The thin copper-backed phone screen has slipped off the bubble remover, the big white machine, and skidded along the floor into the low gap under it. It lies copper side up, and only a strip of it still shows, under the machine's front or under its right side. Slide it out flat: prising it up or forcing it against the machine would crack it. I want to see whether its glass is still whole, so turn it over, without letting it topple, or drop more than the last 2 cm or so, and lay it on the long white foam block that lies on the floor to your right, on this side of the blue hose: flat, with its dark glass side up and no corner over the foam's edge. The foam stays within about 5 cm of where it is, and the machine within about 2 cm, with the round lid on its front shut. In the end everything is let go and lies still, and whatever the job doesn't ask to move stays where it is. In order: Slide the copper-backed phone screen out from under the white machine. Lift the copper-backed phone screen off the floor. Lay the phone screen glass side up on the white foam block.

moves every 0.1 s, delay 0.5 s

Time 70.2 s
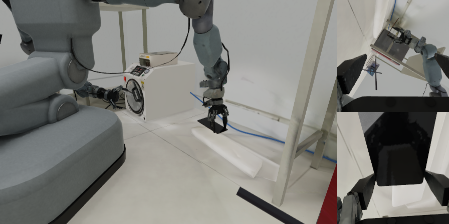C522 R564622484515597481584498554073e522483442 L446601537594513468528417548097e310527563

R509504498498503499490 Le502497504
R507504498498502499490
R505502499
R503500499
R502500499
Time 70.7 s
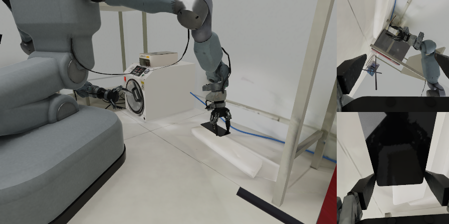C522 R567625483516596475587499550073e521491444 L446600537594513469528417549097e311527563

R502500499
R502500499
hold
hold
hold
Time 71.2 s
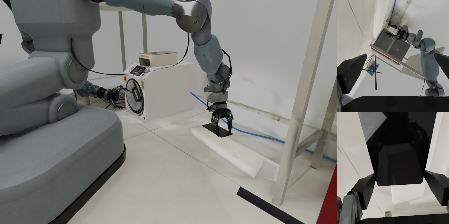C522 R569626483516595473587499549073e520493446 L446601537594513469528417548097e311527564

hold
R509511504
R516521507499501500490
R513518505
R510515502
R509515500
R505516501
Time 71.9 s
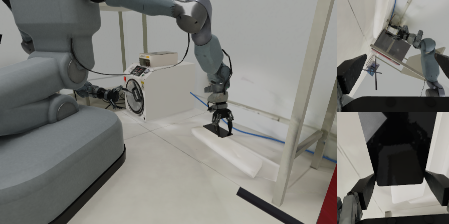C522 R571628483517595473587499549073e520496447 L446601537594513468528417548097e311526564

R505512500
R505509500
R503506499
R502505500
R501506500
